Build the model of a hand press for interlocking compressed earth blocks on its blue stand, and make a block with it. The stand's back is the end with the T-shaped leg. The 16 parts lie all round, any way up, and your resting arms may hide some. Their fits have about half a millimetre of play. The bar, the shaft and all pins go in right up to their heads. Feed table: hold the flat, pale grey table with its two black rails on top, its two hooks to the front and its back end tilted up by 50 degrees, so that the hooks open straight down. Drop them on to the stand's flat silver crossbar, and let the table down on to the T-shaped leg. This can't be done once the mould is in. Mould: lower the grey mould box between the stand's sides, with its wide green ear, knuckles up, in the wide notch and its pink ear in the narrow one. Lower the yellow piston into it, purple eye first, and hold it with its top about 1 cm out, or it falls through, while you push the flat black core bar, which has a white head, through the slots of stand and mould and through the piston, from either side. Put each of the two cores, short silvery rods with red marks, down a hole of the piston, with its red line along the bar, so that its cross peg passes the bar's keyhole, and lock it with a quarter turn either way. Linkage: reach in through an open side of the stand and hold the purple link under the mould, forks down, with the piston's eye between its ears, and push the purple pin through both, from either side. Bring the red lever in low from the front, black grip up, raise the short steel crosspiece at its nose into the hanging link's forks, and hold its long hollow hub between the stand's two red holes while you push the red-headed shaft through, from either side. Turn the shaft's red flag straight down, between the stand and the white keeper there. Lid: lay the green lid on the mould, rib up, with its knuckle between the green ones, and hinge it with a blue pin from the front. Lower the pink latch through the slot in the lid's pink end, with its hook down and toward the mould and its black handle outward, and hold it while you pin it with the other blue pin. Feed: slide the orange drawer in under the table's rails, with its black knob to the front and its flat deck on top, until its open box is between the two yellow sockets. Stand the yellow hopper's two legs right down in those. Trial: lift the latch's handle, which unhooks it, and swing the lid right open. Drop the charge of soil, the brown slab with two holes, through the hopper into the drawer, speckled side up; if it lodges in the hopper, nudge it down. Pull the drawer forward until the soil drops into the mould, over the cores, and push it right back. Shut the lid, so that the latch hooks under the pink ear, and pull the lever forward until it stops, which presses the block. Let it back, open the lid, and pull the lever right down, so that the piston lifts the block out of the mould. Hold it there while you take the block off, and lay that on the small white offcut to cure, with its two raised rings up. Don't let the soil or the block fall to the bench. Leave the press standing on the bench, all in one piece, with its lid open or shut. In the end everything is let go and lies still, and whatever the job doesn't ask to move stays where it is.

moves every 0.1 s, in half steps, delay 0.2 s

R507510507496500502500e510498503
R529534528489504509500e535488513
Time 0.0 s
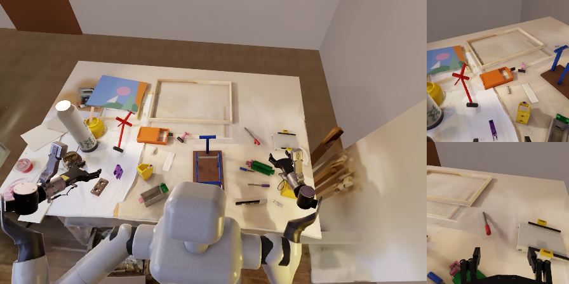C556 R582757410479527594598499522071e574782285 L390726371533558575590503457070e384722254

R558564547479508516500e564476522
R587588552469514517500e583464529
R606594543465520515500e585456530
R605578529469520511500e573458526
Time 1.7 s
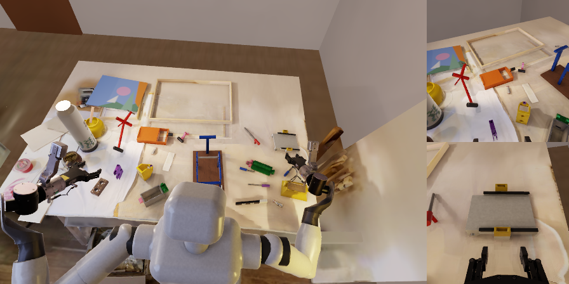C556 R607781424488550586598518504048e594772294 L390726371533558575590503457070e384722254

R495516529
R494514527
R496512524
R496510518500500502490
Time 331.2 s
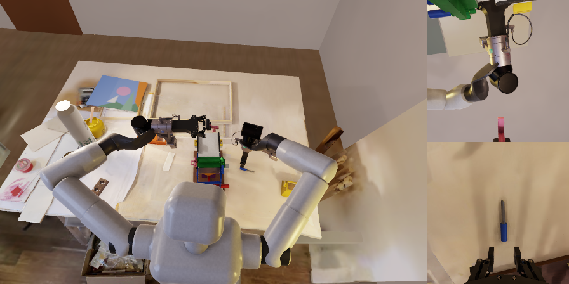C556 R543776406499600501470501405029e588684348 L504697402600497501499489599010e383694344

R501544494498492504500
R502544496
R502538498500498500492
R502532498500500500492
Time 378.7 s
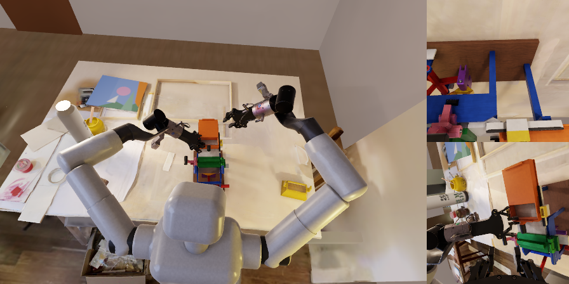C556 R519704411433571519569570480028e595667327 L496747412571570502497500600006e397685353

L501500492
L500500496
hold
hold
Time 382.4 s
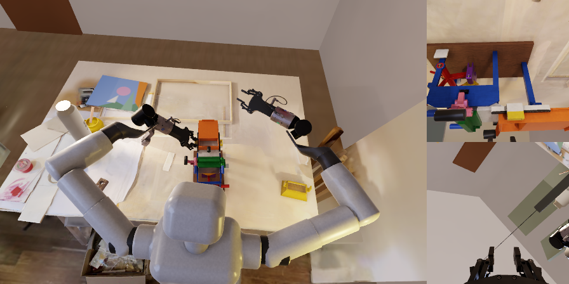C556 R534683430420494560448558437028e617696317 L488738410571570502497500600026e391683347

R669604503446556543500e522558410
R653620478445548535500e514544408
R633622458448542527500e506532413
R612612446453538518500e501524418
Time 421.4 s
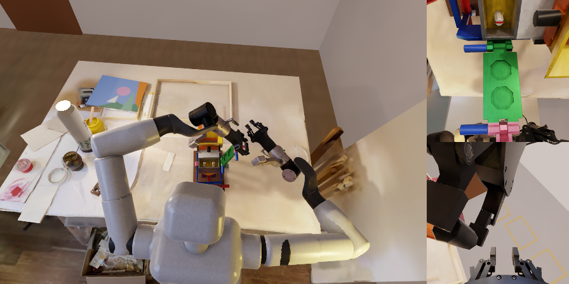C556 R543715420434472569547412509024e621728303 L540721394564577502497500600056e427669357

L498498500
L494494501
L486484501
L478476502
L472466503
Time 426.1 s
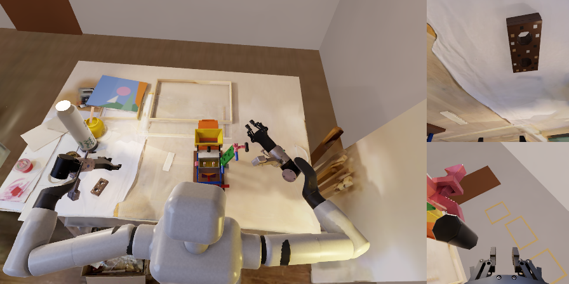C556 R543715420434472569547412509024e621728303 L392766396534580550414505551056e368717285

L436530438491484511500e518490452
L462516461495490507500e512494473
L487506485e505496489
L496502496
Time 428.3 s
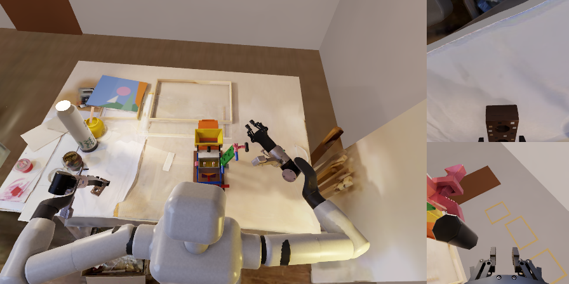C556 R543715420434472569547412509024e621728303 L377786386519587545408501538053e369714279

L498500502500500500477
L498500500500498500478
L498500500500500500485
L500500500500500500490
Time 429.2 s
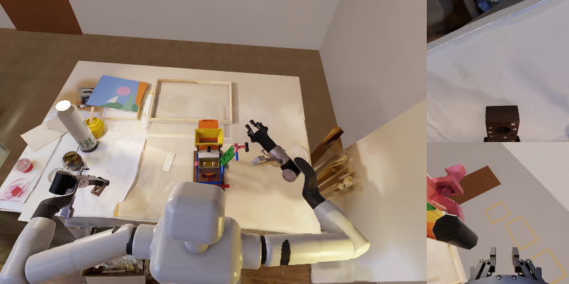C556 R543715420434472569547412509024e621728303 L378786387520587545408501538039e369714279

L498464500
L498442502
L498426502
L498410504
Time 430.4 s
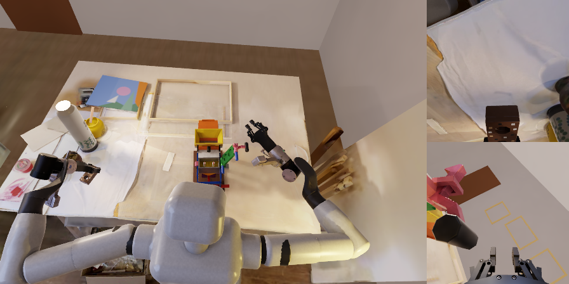C556 R543715420434472569547412509024e621728303 L378754387520587545408501538039e369710280

hold
L503500506e498502504
L518498516502504496490e495506516
L539496535503512492490e491512533
L561492551505518488490e487516553
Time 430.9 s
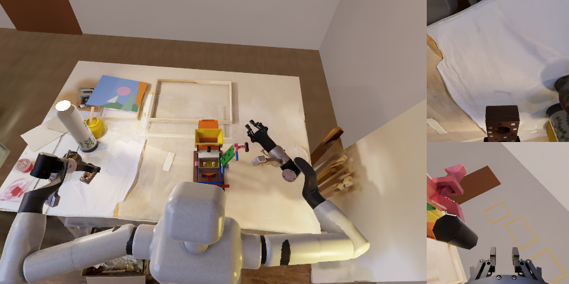C556 R543715420434472569547412509024e621728303 L378754387520587545408501538039e369710281

L582488565505522486490e484516572
L601482573505528484490e488516587
L620474577507534483490e491512603
L634464578507536483490e500506612
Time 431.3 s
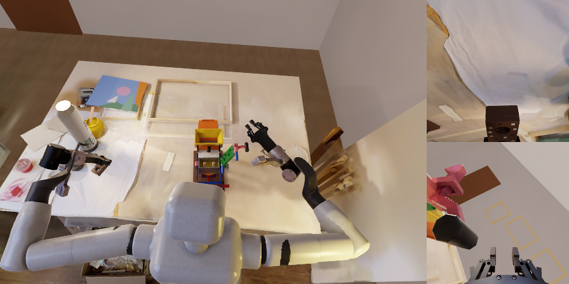C556 R543715420434472569547412509024e621728303 L392752398533584543414508550039e367712292

L651454573505538486490e509496624
L661446566505542489490e522486629
L670440555505544491490e536474629
L673438543506544495490e548462626
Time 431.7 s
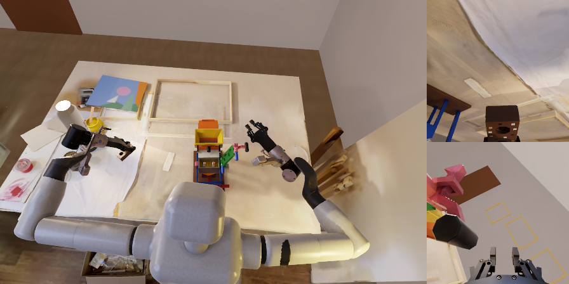C556 R543715420434472569547412509024e621728303 L419745412552578535431515570039e368713314

L673434526506544499490e561450619
L672436512505542506490e572440610
L665438501505540510490e583432597
L658442488507538511490e590428582
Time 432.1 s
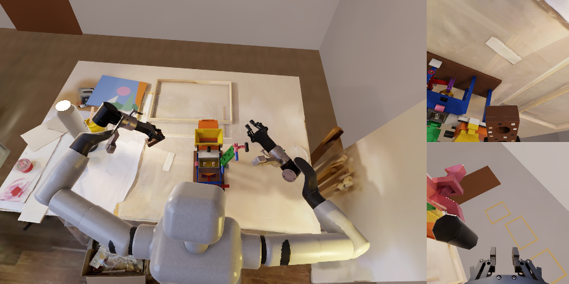C556 R543715420434472569547412509024e621728303 L453733419562576520455514588039e378705338

L645448481507534513490e592428564
L630456474507532515490e593428550
L616464471507528515490e590434536
L598472471507522515490e582440523
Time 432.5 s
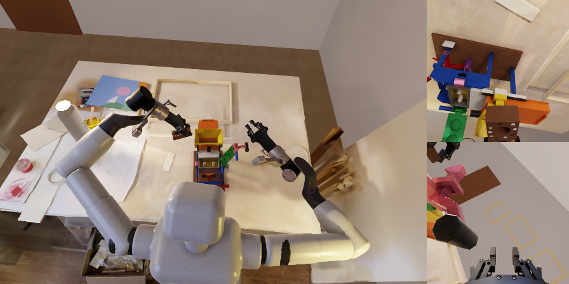C556 R543715420434472569547412509024e621728303 L484723416559580507479508597039e395692354

L582478472507518515490e574450513
L564484476507514513490e561460507
L545490482505510510490e544470502
L525494490503506506490e526482500
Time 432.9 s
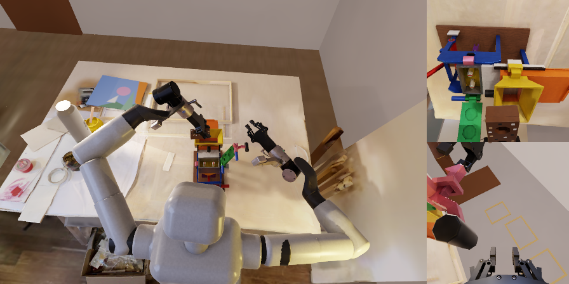C556 R543715420434472569547412509024e621728303 L501718411553585502492503600039e409682359

L510496499e510492499
hold
hold
hold
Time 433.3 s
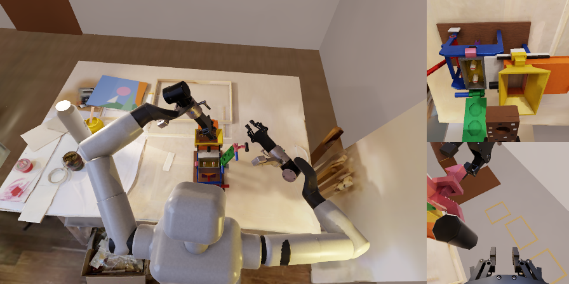C556 R543715420434472569547412509024e621728303 L507717408549587501497501600039e416678359

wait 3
L503512510e506498501
L511538535e525496506
L513558559e541494510
L507550556e537494509
L501524528e518496504
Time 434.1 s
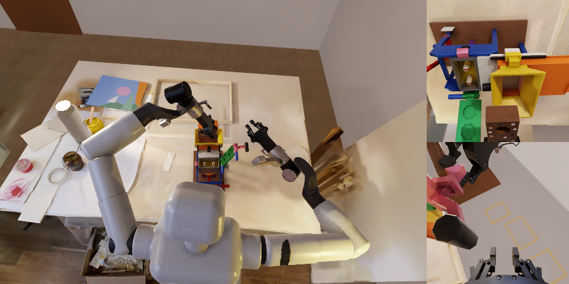C556 R543715420434472569547412509024e621728303 L509721412549587501498500600039e418677360

L499506508
hold
hold
hold
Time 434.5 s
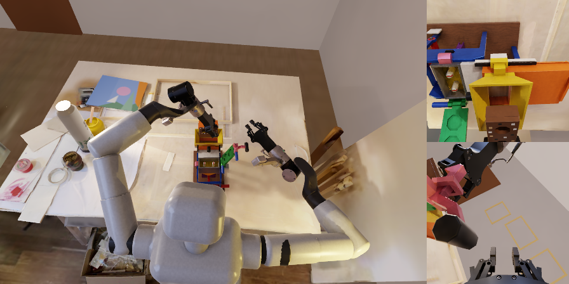C556 R543715420434472569547412509024e621728303 L509726418548587501497500600039e422677361

hold
L502504500
L502506500
L502514498
L502518498
L500520498
L500516498
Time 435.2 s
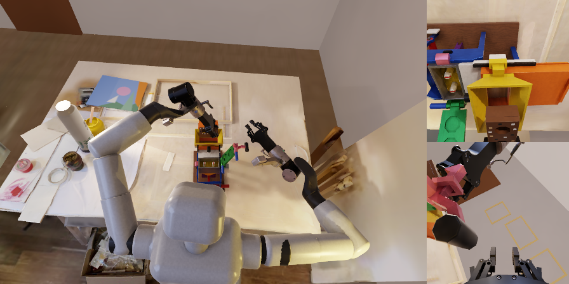C556 R543715420434472569547412509024e621728303 L510727418548588502497500600039e422677361

L500514496
L500512498
L500512498e496494496
L502510498e498494496
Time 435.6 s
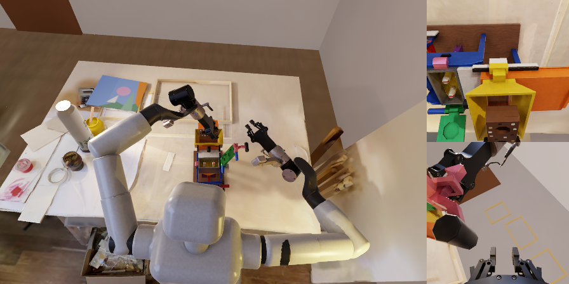C556 R543715420434472569547412509024e621728303 L510730418548588502497500600039e421678362

L498510500
L500508498502500500490
L500510496
L500508496
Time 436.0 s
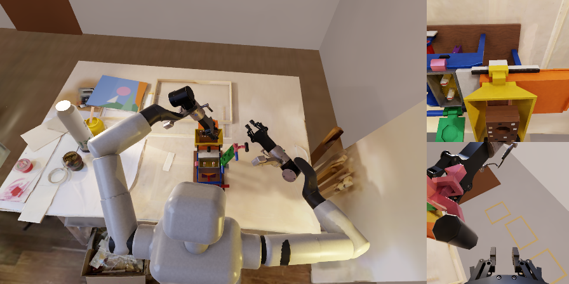C556 R543715420434472569547412509024e621728303 L510732418549587502496500600039e421678361

L500508498
L500508498
L502508498
L502508498
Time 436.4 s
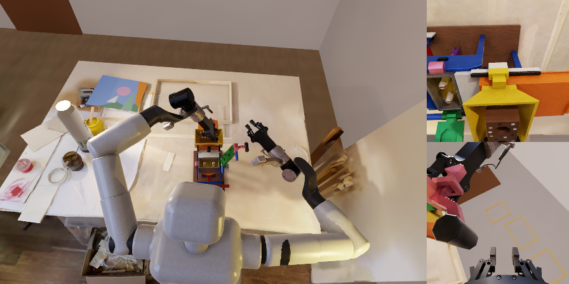C556 R543715420434472569547412509024e621728303 L510734418548587503496499600039e421678362

L500508496
L500508496
L500508498
L502506498
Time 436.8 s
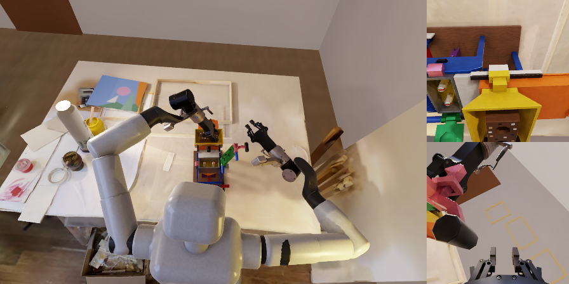C556 R543715420434472569547412509024e621728303 L510735418548587503496499600039e420679362

L502504498
hold
Le502492496
Le502492496
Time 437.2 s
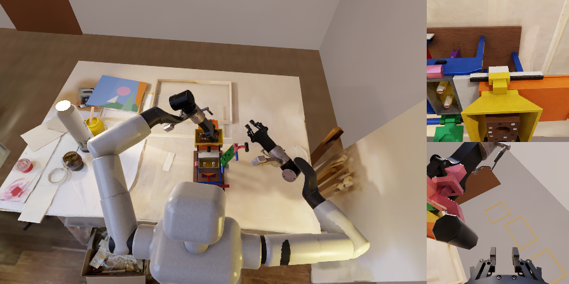C556 R543715420434472569547412509024e621728303 L510736418548587503496499600039e420679362

hold
hold
hold
hold
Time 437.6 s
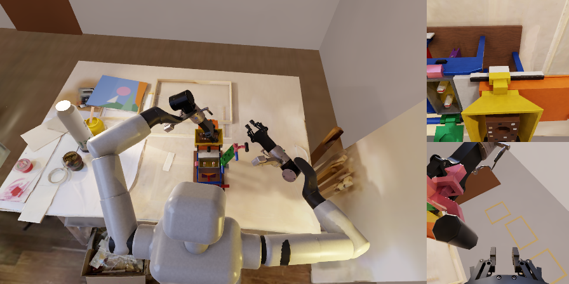C556 R543715420434472569547412509024e621728303 L510736418549587502496500600039e420679362

hold
hold
L500500498
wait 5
L500500500500500500514
L500500500500500500509
L500500500500500500506
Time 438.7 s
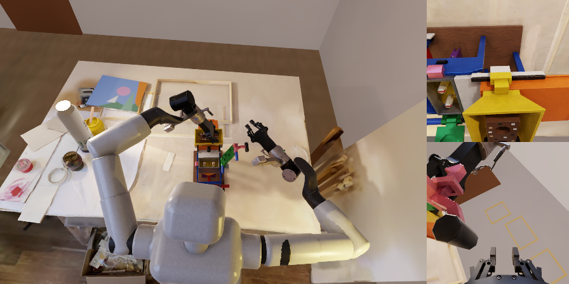C556 R543715420434472569547412509024e621728303 L510736417549587502497499600039e420678362

hold
hold
hold
L498488498
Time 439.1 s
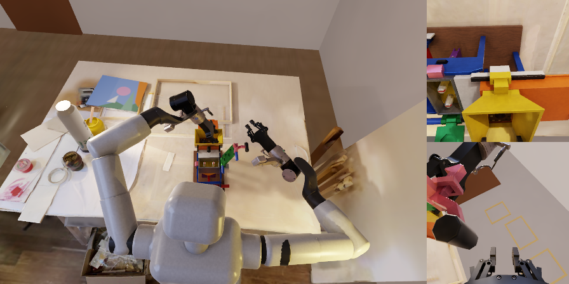C556 R543715420434472569547412509024e621728303 L510736417549587502497499600046e420678361

L498478500
L500454502
L500438504
L500444504
L501462506
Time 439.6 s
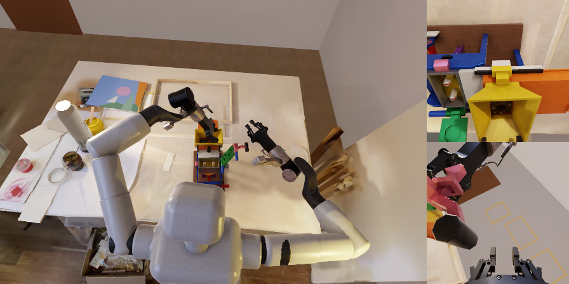C556 R543715420434472569547412509024e621728303 L510730417549587501497500600046e421676360

L500484504
L500494502
hold
hold
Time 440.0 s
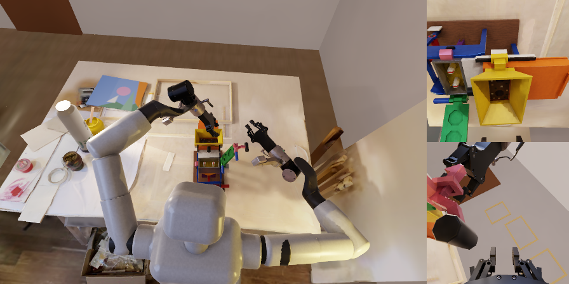C556 R543715420434472569547412509024e621728303 L510724417549587502497500600046e423674359

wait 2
L486502523504498496500e488508501
L459502562513494485500e460524504
L447504575514492483500e450530505
L466504541507494489500e470520503
L495500509
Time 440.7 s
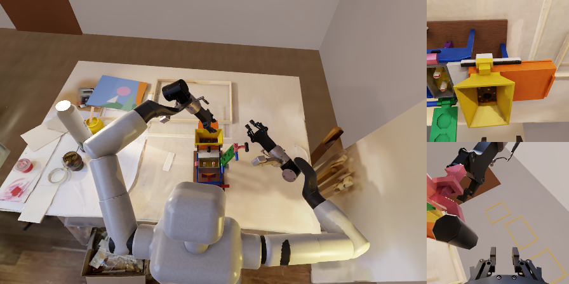C556 R543715420434472569547412509024e621728303 L506724425554584508495494600046e420675359

hold
hold
hold
hold
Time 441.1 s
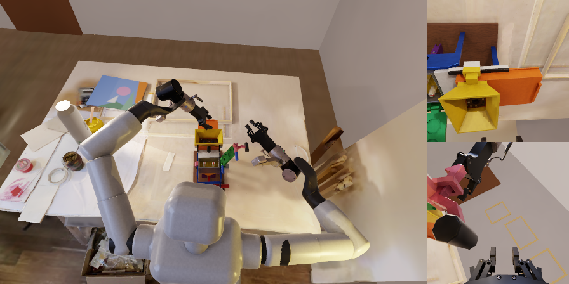C556 R543715420434472569547412509024e621728303 L503724428556582511493492599046e416677359

hold
R504486502e502492498
R520446504500502498500e505476491
R538394501e508456481
R547354488504504500500e509446471
R544344472504504500500e509446463
R535362463e505458463
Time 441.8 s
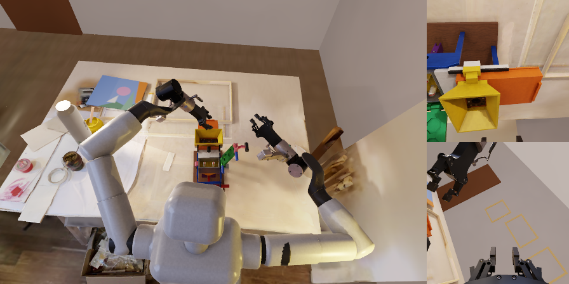C556 R548703420434473571548413511024e622723301 L503724428556582511493492599046e416677359

R521406468506500499500e502474474
R509456483e501490490
R500490496
hold
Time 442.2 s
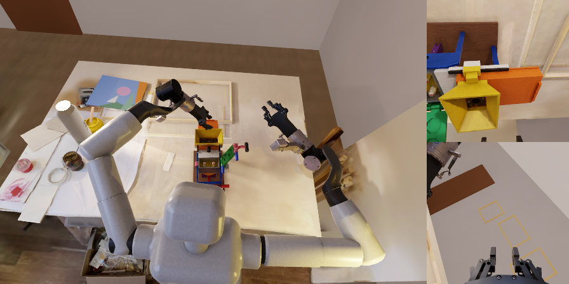C556 R554680415435472571548413509024e623715295 L503724428556582511493492599046e416677359

hold
hold
R494502501500498498500e500502504
R476508502498492498500e499508516
R450514501498484496500e497514534
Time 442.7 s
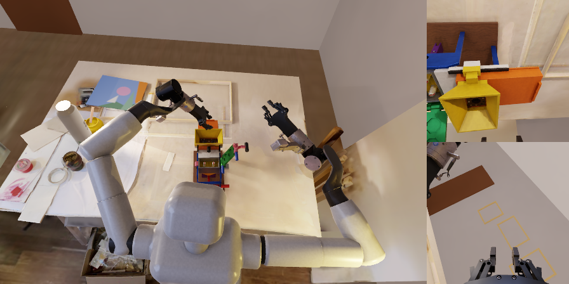C556 R553680415435472570548413509024e623715296 L503724428556582511493492599046e416677359

R422520499495476492500e495518555
R393524496495468486500e489518573
R364530486496460478500e482510592
R339538473497454470500e471496605
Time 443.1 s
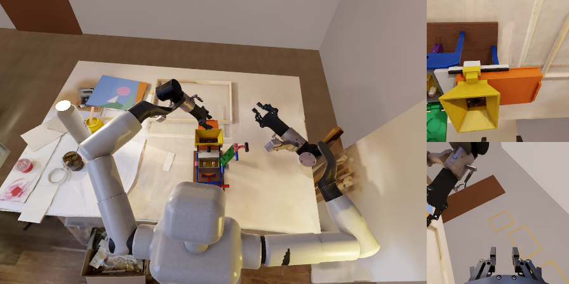C556 R542684415425478562542411518024e622718304 L503724428556582511493492599046e416677359

R323546458498450460500e460478614
R318558442501448448500e449456619
R327572429506448437500e436432614
R351590425511450427500e425408603
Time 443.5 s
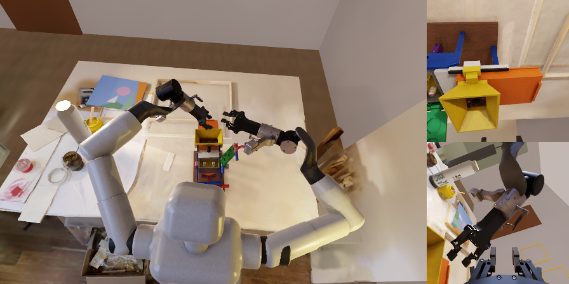C556 R509696409406501535510405531024e616716323 L503724428556582511493492599046e416677359

R387604432514456416500e413390586
R431608448520464410500e405378565
R473602470526472407500e401374541
R514590495530480407500e399374517
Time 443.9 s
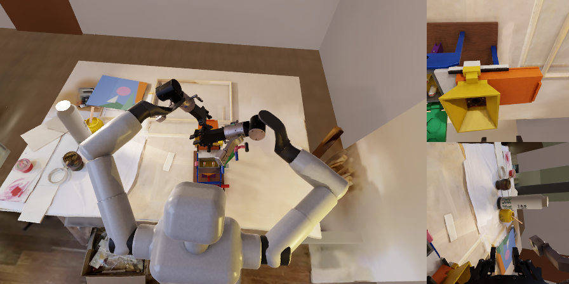C556 R483717395414551505451415519024e601699342 L503724428556582511493492599046e416677359

R546566516530488411500e401382497
R567536532531494419500e410396482
R574510539530500429500e419412473
R570492538527504441500e433430470
